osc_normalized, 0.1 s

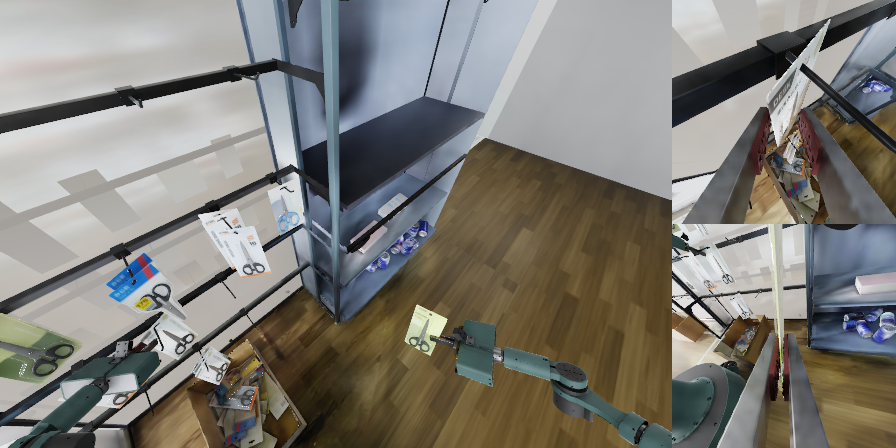R 516 -288 667, 41 78 -46, 82 -54 -20, 2. L 491 528 688, 76 9 -64, 12 -99 1, 21. Base. Camera 304 0 1383, 68 0 -73, 0 -100 0

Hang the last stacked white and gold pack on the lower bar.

[0.000, 0.000, 0.000, 0.000, 0.000, 0.000, 1.00, 0.002, -0.011, 0.008, 0.001, -0.014, -0.014, 0.49, 0.000, 0.000, 0.000]
